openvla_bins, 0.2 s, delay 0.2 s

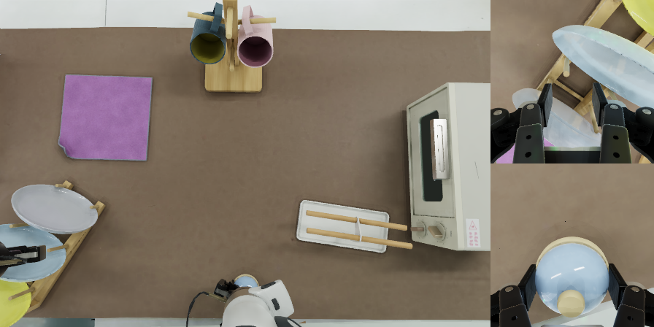R 0 310 790, -1 12 99, 93 36 -4, 67. L -450 186 673, -3 15 99, -99 10 -4, 42. Camera 875, 1 -12 -99

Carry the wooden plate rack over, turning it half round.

113 122 129 127 128 133 78 128 128 132 128 127 128 123
